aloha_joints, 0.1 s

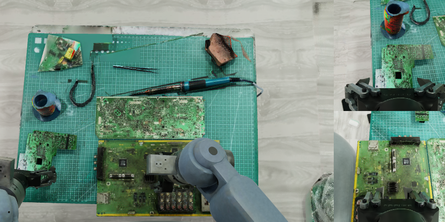R joints -58 75 -10 93 -48 -32 -65, 279 38 34, 1 37 -93, 100 2 2, 43. L joints 84 -89 -52 -100 22 41 36, 304 333 25, 46 -4 -89, -9 -100 0, 103. Camera 115 -4 1403, 24 1 -97, 3 -100 0
[1.467, -1.558, -0.906, -1.748, 0.383, 0.717, 0.624, 1.00, -1.013, 1.316, -0.176, 1.623, -0.838, -0.562, -1.134, 0.42]

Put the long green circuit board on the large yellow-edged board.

[1.560, -1.566, -0.927, -1.833, 0.244, 0.616, 0.584, 1.00, -1.172, 1.282, -0.036, 1.762, -0.719, -0.515, -0.993, 0.42]
